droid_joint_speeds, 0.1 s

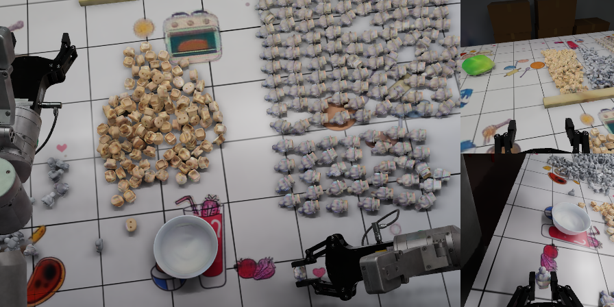R joints 53 65 -114 -104 22 -26 14, 208 -91 44, 1 88 -48, 98 9 19, 21. L joints 0 14 1 -102 -10 28 -4, 563 247 148, 95 -11 -29, -12 -99 -4, 70. Camera 126 27 874, 31 -4 -95, -13 -99 0

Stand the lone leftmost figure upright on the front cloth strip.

[-0.19, -0.25, -0.03, 0.47, 0.38, -0.50, 0.17, 0.78, 0.00, 0.00, 0.00, 0.00, 0.00, 0.00, 0.00, 0.00]
